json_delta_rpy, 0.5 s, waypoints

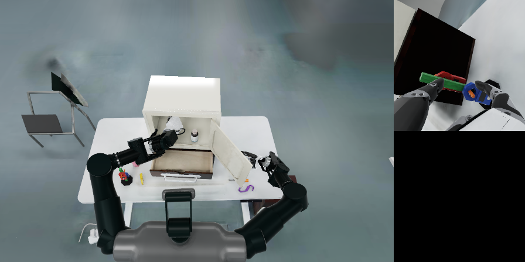R 515 -316 117, 55 77 -31, 21 -49 -85, 42, tips 10 107 204, 8 175 212, -5 121 139, -23 127 137, -41 133 146. L 535 95 322, 47 43 -77, 68 -73 0, 22, tips 4 112 199, 6 164 204, 14 120 137, 31 123 129, 49 129 136. Camera -140 -47 1267, 57 0 -82, 2 -100 1

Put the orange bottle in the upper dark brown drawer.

{"right": {"position": {"x": 0.0, "y": -0.1, "z": -0.1}, "grip": 0.47, "thumb": {"thumb_x": 0.0, "thumb_y": 0.2, "thumb_z": 0.0}, "index": {"index_x": 0.0, "index_y": -0.4, "index_z": 0.0}}, "left": {"position": {"x": 1.0, "y": 1.6, "z": 13.8}, "rotation": {"roll": 0.1, "pitch": -0.2, "yaw": 0.3}, "grip": 0.00, "index": {"index_x": 0.0, "index_y": -0.4, "index_z": -0.1}}}
